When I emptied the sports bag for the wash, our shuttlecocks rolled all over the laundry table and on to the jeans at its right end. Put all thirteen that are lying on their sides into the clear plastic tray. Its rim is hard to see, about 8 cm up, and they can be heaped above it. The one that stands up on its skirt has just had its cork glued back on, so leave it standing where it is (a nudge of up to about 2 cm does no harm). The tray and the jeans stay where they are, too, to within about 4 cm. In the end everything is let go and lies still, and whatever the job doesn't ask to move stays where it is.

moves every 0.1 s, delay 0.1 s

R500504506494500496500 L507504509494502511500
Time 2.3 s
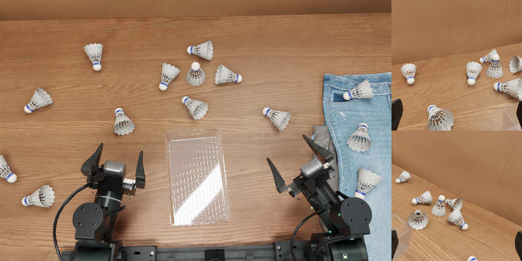C570 R549682303448501585582475551092 L457688304515509599598512484091

R501509513489500492500 L514507518489504523500
R502512523480500486495 L523510529482508538495
R503506530477500481495 L524497537484512547495
R504505536475499477494 L525491543485518551494
R505507540475499475494 L526492546486523551494
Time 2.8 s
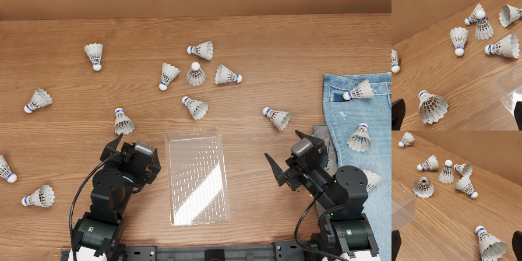C570 R550692309450536579579481559086 L466698312518543588585538464086

R505508543475498474494 L528493546486530548494
R506508544475498473494 L531494547485536545494
R507509546475498473494 L533493549485542540494
R507508548475497473494 L536495550484546536494
R507510549474497474494 L538498549484550530494
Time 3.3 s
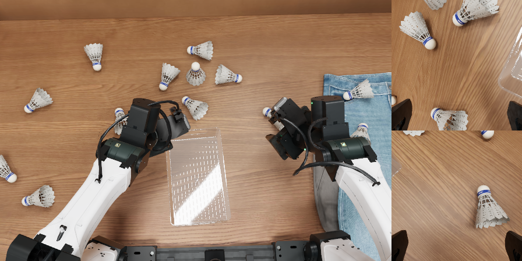C570 R551702323468584545571490570075 L475704327510582557531552420075

R507513549474497474494 L542500548482554525494
R506513548475497475494 L542504547481556518494
R506514547476497476494 L544508548481558513494
R505511540482497481494 L538512540483553506494
R504509534487498485494 L533515533486548501494
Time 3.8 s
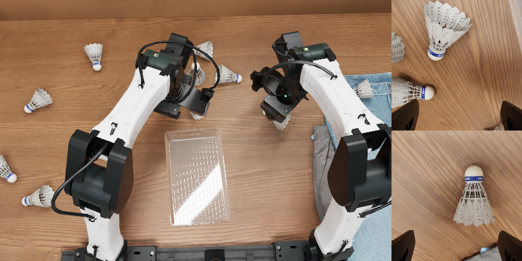C570 R553710338498600498566503575064 L487709344504599514462515409065

R503503522495498491494 L524508520493533498494
R500500516501499495494 L518501514500520495494
R499498507502499497494 L512495506502511495494
R498498505 L511494504502507496495
R498499504 L510495504501504497500
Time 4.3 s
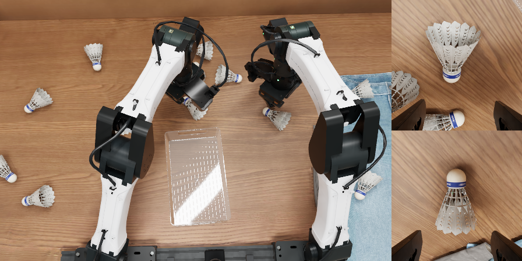C570 R554712344508599490565503576053 L492713350505600502435505424054

R498499504 L509495504501503497500
R499500503 L508498503501502497500
R499501502 L505503500
L503504499
L501504499
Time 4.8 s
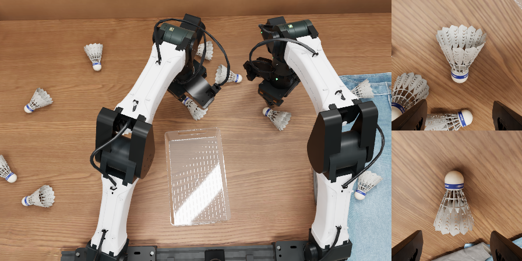C570 R554712345509599491565501576053 L494711351508600503433508426053

L500503499
hold
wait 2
R499511500 L498511502500500502500
R497522500 L497522503501500504500
R497542497 L496542502501501508500
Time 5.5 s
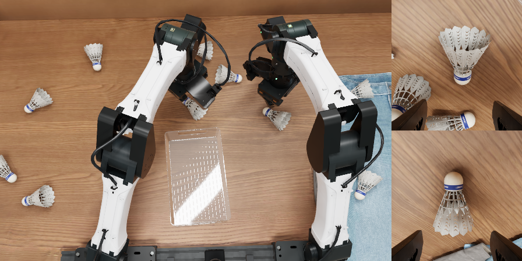C570 R553712346509599492565501576053 L494712352509599505433510427053

R499558491496499499500 L493557500501501512500
R503557487495500499500 L492556497499501512500
R505549486495500499500 L491547496499500509500
R505533489497500500500 L491530498500499506500
R505524491 L492520499500499504500
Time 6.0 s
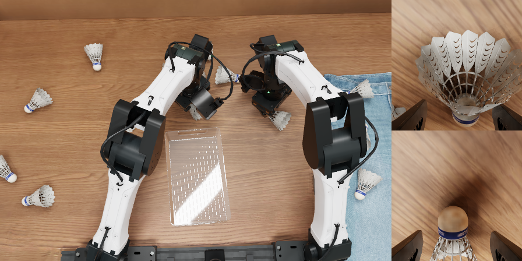C570 R553731346509599492564501577053 L495731353502600506430506429053

R505516491498500500495 L493512498499499504495
R504511492497500500495 L494508498499499503495
R504508493497500500494 L494506498499499503494
R504507494498500500494 L494504498500499503494
R503506495499500500494 L494504498500499503494
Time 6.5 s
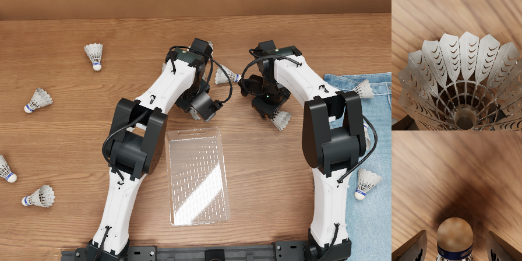C570 R553734345509599491564501577045 L495734353501600506430505429046

R503506494498500500494 L494504498500499503494
R503504495498500500494 L496502499500499502494
R501502497499500500494 L497501500500499502494
R501502498499499500494 L498500500500499501494
R500502498500499500494 L499500500500499500494
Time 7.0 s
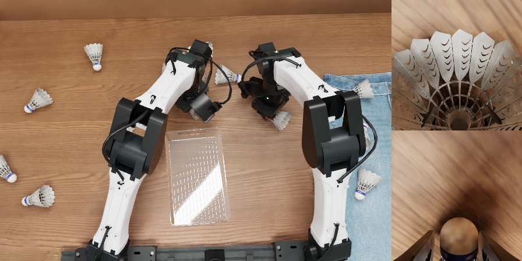C570 R553735343509599490564502576034 L493735352499600506430504428035

R500501500500500500494 L500500499500499500494
R500500500500500500494 L500500499500500500494
R500499501500500500494 L500500499500500500495
R500499501500500500495 L500500500500500500507
R500499502501500500495
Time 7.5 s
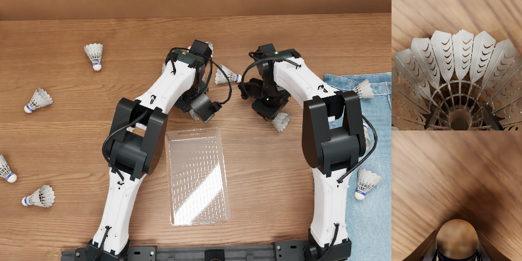C570 R553736343509599490564502577027 L493735352498600506431504428032

R500499502501500500507
hold
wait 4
L500489499
L500477499
L502456495500495499500
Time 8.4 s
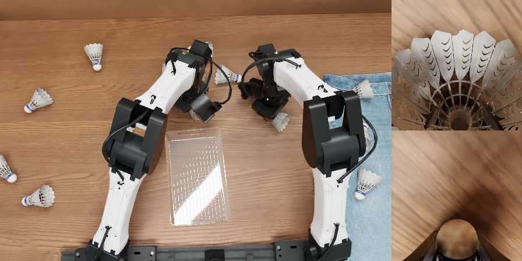C570 R553736343509599490564502577027 L493735352498600505431502428032

L504435494502489497500
L511424483506478493500
L516420468509470490500
L517432445506464489500
L516451431502460489500
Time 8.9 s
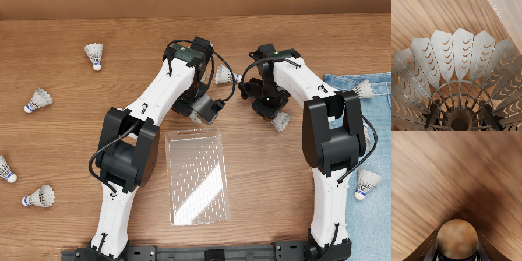C570 R553736343509599490564502577027 L493718339497600501447499415032

L515470425498458490500
L514478425497457490500
L514495432497459491500
L513509439498462491500
L510532456498473493500
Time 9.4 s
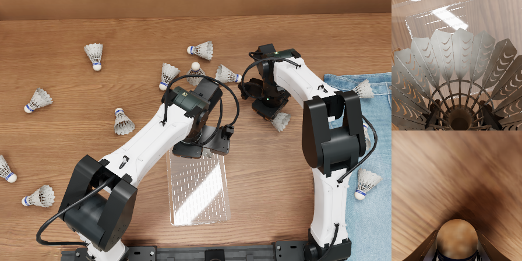C570 R553736343509599490564502577027 L497712309504600500490500401032

L506547470498483495500
L504543485498490496500
L502536492498494498500
L503526496498497498500
L503519497
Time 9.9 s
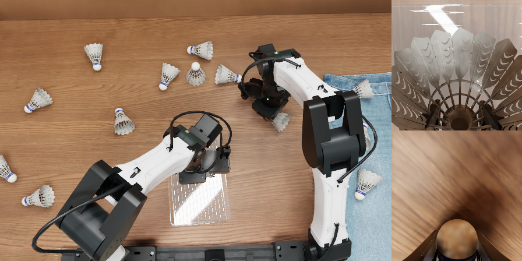C570 R553736343509599490564502577027 L498730299507600501508500400032

L503508498
L504502499
L505499499
L505499499
L505499499
L504499499
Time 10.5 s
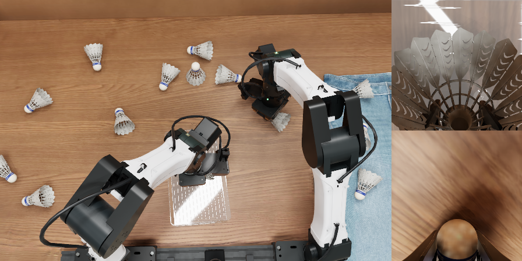C570 R553736343509599490564502577027 L498734299507600500509500400032

L503499500
L502499500
hold
hold
hold
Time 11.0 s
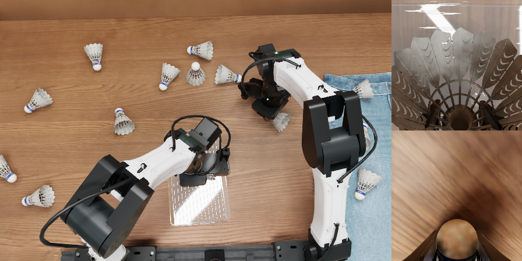C570 R553736343509599490564502577027 L499734298509600499509498400032

L501499501500500500518
L501499501500500500518
L500499501500500500510
L500499501
hold
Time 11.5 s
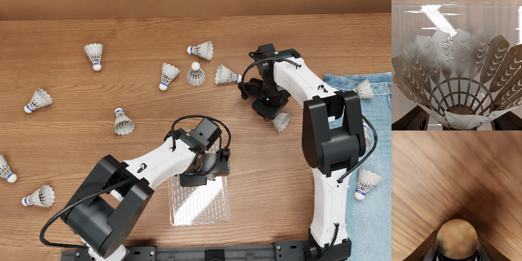C570 R553736343509599490564502577027 L499734298509600499509498400049

hold
L499490501
L497480501
L498457506
L502434513505500497500
L501425533508493495500
L495430549509485495500
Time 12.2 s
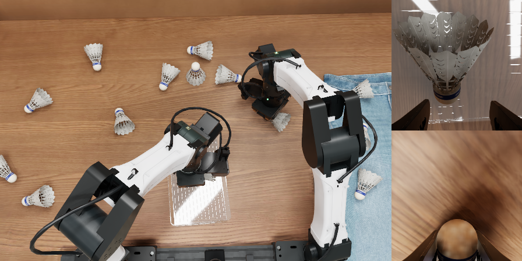C570 R553736343509599490564502577027 L497722296505600494510493401049

R499487501 L483456567507475497500
R499474501 L476478577506468499500
R491456495501496501500 L470500581503463500500
R482444488503493503500 L467508579501461501500
R466444472505486505500 L466508579502460501500
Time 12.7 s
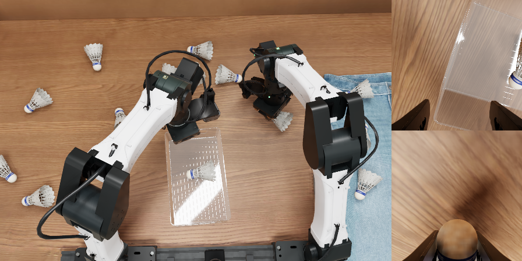C570 R553729341510599486564504577027 L491710324510599503544499410049

R449451458505479506500 L467506581503460501500
R441467440501474506500 L467506578503460500500
R441481431498473505500 L467507576503461500500
R443489428497474505500 L472505560503467500500
R443490429498475505500 L477504547503474500500
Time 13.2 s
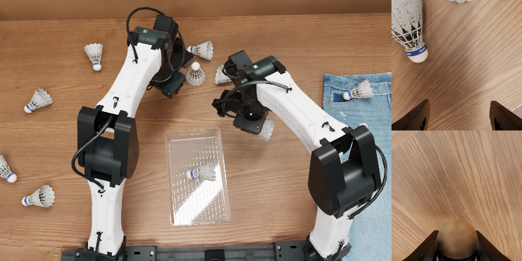C570 R533711323508600497537500593027 L479714356508599508581498442049

R443489429498475505500 L485499526502483501500
R443489430499476505500 L489498514502490501500
R447501433498478505500 L491497507502495502500
R451513435498481504500 L491498505501497502500
R465539449497488502500 L491498504501497502500
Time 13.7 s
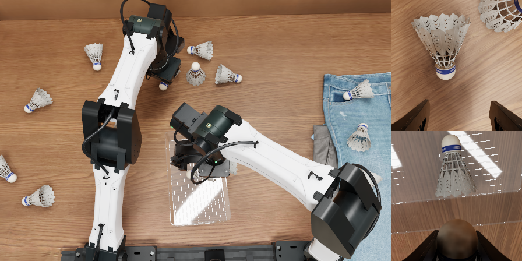C570 R508707296502600502498498600027 L477715364508599510590498456049

R478559461497495500500 L491498504501497502500
R495565475495500497500 L491500503501498502500
R506564484494503494500 L494500503
R509549488494503494500 L497500502
R508537488495502495500
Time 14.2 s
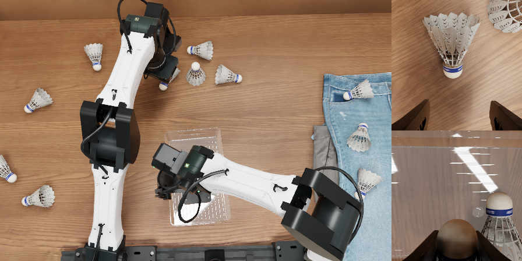C570 R499725287497600504489496599027 L475715365506599511591499458049

R507524489495501496500
R507518489496501496500
R506514489496501497500
R506514489496501497500
R506513490496501496500
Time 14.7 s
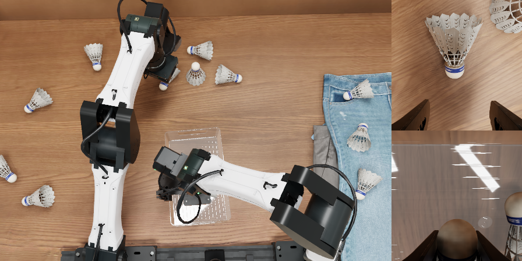C570 R499729286498600503490497599027 L475715365506599511591500458049

R506513490496501497500
R505511491496500497500
R503507494497500498500
R500503497
hold
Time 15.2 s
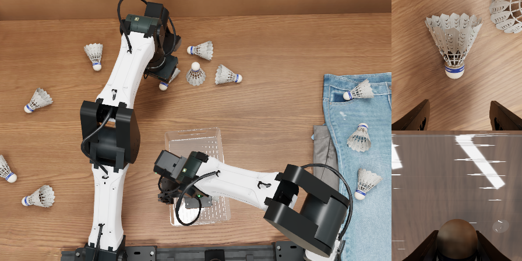C570 R501732284501600500491500600027 L475715365506599511591500458049

hold
hold
hold
R500500500500500500519 L500505502
R500500500500500500519 L501509504
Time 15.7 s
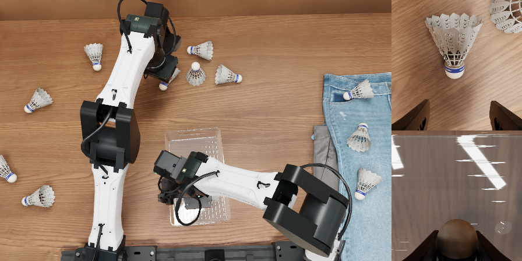C570 R501732284501600500491501600031 L475715365506599511591500458049

R499489500500500500511 L501519505
R498479500 L501525505
R496455506 L501531504499499500500
R493435513502500504500 L501536501497499501500
R496429538505501509500 L500537496495499501500
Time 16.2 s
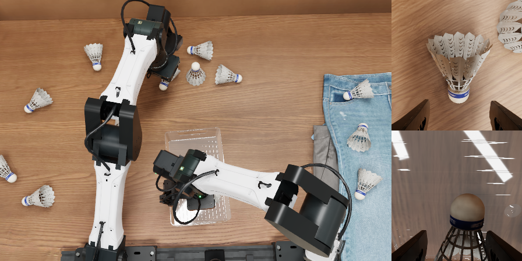C570 R504727282509600495491505599046 L476721370506599516591501458049

R503432559508502513500 L500536493494499501500
R518453578508504512506 L500529492495499501500
R526469584508503510506 L500523492496500501500
R529483584507501509500 L500520492496500501500
R528493585507500508500 L500519491496500501500
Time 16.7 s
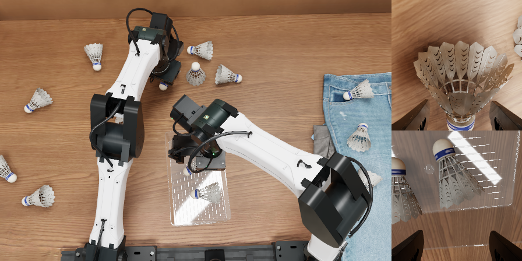C570 R509710307498600501501499600051 L476730372506599515591500459049

R529503583505499507500 L499516490496500501495
R528505584505499507500 L499513489496500501495
R528503585506499508500 L499511490496500501494
R527502586507500508500 L499509490496500501494
R527502583506500508500 L499509491496500501494
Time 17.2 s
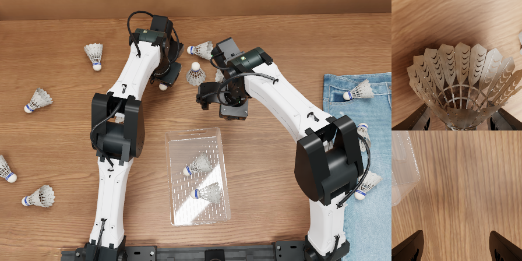C570 R522713341490599506508495600051 L476733372506599515591500459042

R527502579505500507500 L499509491496500500494
R522501561504499506500 L499508491496500500494
R516499548505499506500 L499506493497500500494
R508495527504498504500 L500503496498500500494
R502493515503498503500 L500501498499500500494
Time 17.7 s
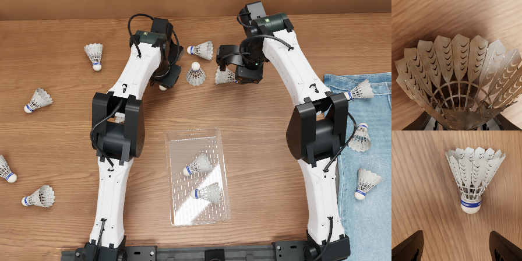C570 R532717368484598511512491599051 L475735370506599512591500459032

R501493507502498502500 L500501498499500500495
R502494506 L500501498500500500495
R503495505 L500501499500500500507
R503496505 L499501498
R504496504
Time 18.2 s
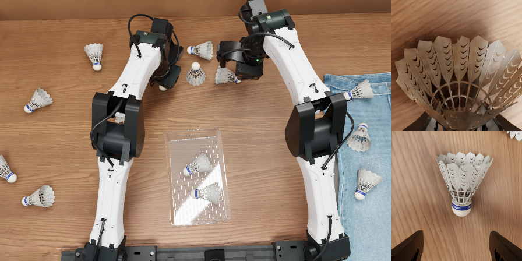C570 R531716370482598512511490599051 L475735370506599512591500459032

R504498503
R503499501
hold
hold
hold
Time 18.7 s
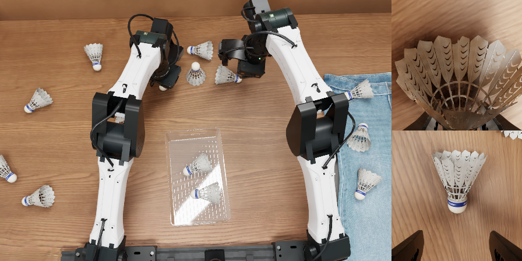C570 R532715371481597512511490599051 L475735370506599512591500459032

R498505501 L500488498
R498510502 L500475497
R496520503500501500500 L502450494502507500500
R494528504 L506427495507514500500
R493537501498502500500 L516413484512527500500
R493543498497502499500 L526404473517537498500
R493540497497502499500 L535419451516544499500
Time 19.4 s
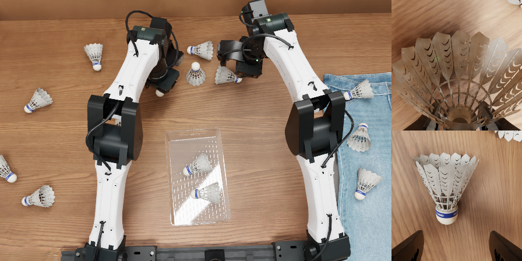C570 R531721374480597516511486598051 L475724359504600503585498448031

R494534495497502499500 L539442439514547500500
R493526495497501499500 L537466430511547502500
R493522495 L535477428511547502500
R493519495 L532491432511544502500
R493517497 L531502437512542501500
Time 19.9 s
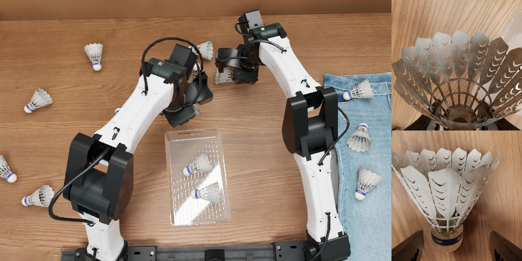C570 R530732375480597514512488599051 L489711330507599510543506410031

R494511496499501499495 L523525455510530501500
R494509496499501499495 L515544469507518500500
R495508495499501499494 L507544487504509500500
R495508495499501499494 L503537495502504500500
R496508494498501499494 L504525502502503499500
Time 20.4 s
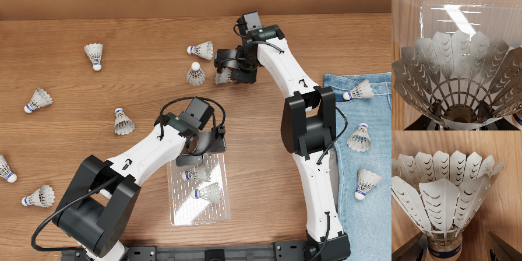C570 R530733375480597515513487598044 L496727313510598514515513402031

R496508494498501499494 L504517502502503499500
R497506495499500499494 L505506503503503499500
R499505497499500499494 L505500504503502499500
R501502499500500499494 L504499502
R501499501500501499494 L504499503
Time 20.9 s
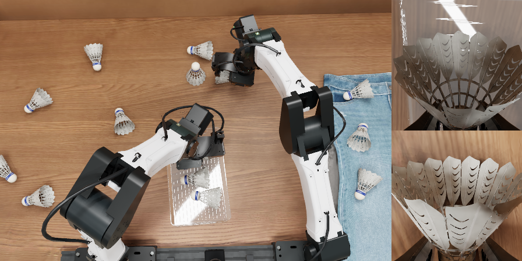C570 R528735374480597513513489599033 L496734313510598515514514402031

R501499501500500499494 L504499502
R501499501500500500494 L504499503
R500499501500500500494 L504499502
R500499501500500500495 L503499501
R500499501501500500495 L503499501
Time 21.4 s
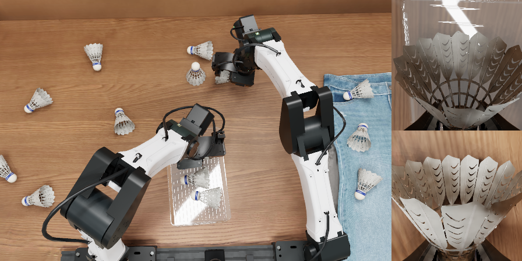C570 R529735374481597513513489599027 L496734314510598516513515402031

R500499502501500500507 L502499501
L502499501
L502499500
hold
L502499501
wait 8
L501499501500500499519
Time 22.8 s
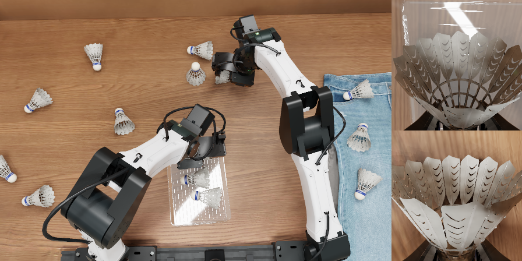C570 R529735374481597514513489599027 L497734314510598516513515402031

L501499501500500499519
L500499500500500500510
hold
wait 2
L498490497
L496480496
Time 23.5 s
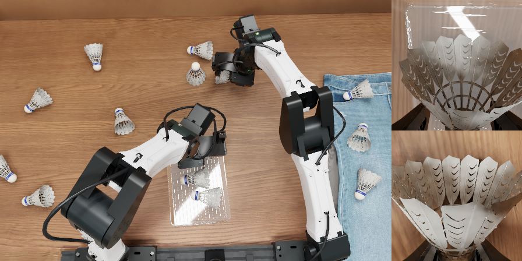C570 R529735374481597514513489599027 L497733314510598517513515402048

R501487499 L495455500
R502475499 L497430508504500497500
R499454494502499501500 L489419527505484493500
R495437491504498501500 L476425536502468491500
R486430469503496500500 L455453542496450493500
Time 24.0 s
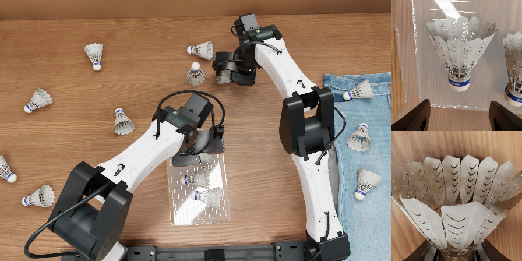C570 R530732371483598510513493599027 L493717312507599508518507402048

R476425454503494500500 L446475543492441494500
R469437435501494500500 L442494542490436497500
R469456425499494499500 L441505540487434498500
R473476419496495498500 L441506539488433501500
R476484421497497498500 L440504541489432503500
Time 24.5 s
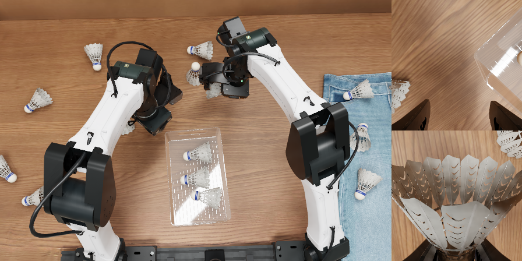C570 R520712348485599506503494600027 L470711327507600498580493441048

R476485422497497498500 L440503541490433506500
R476483422498498498500 L438505540491433508500
R475483422498498499500 L447504534493442509500
R476484422498498499500 L455503527495452510500
R479493426498499500500 L471499516498469508500
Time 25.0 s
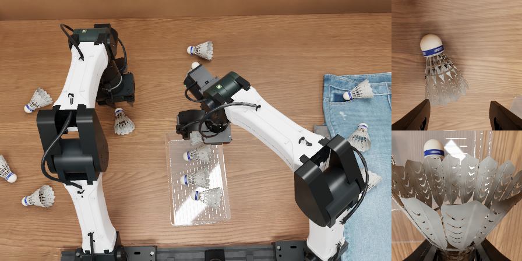C570 R508709315491600500492500600027 L448715342508599485598495518048

R481502429497500499500 L482497510500482507500
R489524448498502500500 L488495504501491505500
R494542466499504500500 L489496503501494505500
R503544481498504499500 L490497502501496504500
R508540490498504499500 L489497502501497504500
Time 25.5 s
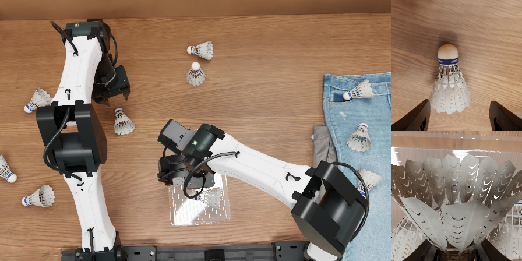C570 R499718293490600499487500599027 L445715345508599485593498536048

R508533493498503498500 L491497502501498504500
R509528492497502497500 L493498501501498503500
R508517493497501497500 L496499500
R507510494498501498500 L498499500
R506506494
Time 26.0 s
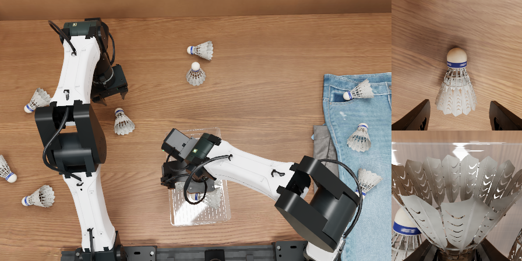C570 R500728292491600499490501599027 L443714345504599485592502538048

R506505494
R506505494
R506505494
R505504495
R504502497
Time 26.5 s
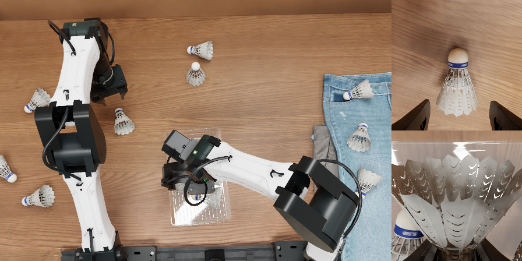C570 R500729292491600498490501599027 L442714345504599485592502538048

R503500498
R502500499
hold
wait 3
R501500499499500500520 L501504499
R500500499499500500520 L501510499
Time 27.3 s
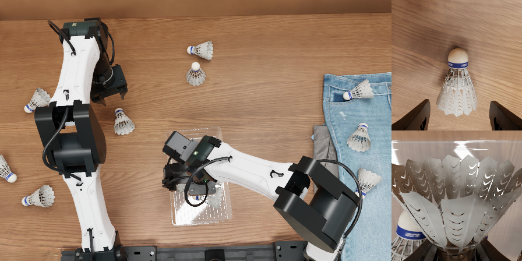C570 R501729291492600498490502600031 L442715345504599485592502538048

R501490500500500500511 L501518498
R502479501 L502524497
R506457501501501501500 L502528495
R503436506502502503500 L503529495
R516430510505515505500 L503525495
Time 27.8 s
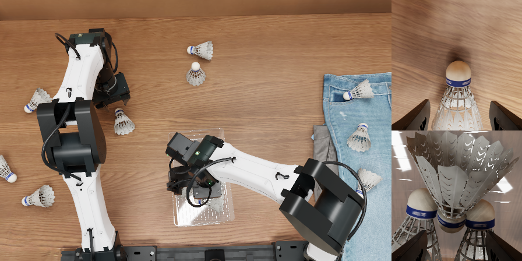C570 R506725287499600492491508599046 L442725344504599485592502538048

R530435513507528506500 L503522495
R555457507507541503506 L504518496
R572479502505550500506 L504516496
R581493498503555497500 L504514496
R582496499504557497500 L503512497
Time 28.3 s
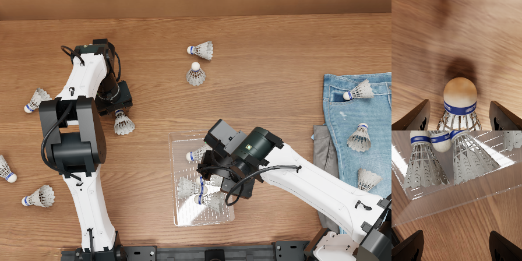C570 R527708287494600498533504594051 L443732343504599486592502538048

R581496499505557498500 L503509498498499500495
R582496499506556498500 L503507498498499500495
R582496499506555498500 L503507499499500500494
R583497498506553498500 L503507499499500499494
R583497497506551498500 L503507498498500499494
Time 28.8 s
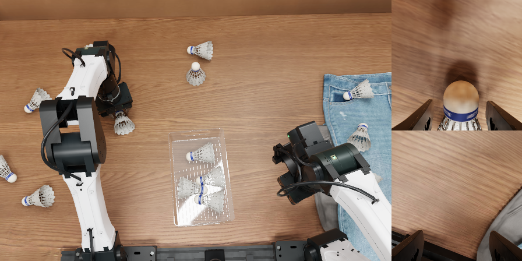C570 R563708285498600504591501541051 L443733343504599486592502539042

R584498495506549498500 L503506498498500499494
R581498494506545498500 L503506498498500500494
R579498494506542499500 L502506498498500500494
R562497498505531499500 L501506498498500500494
R547496501505522500500 L500505499499500500494
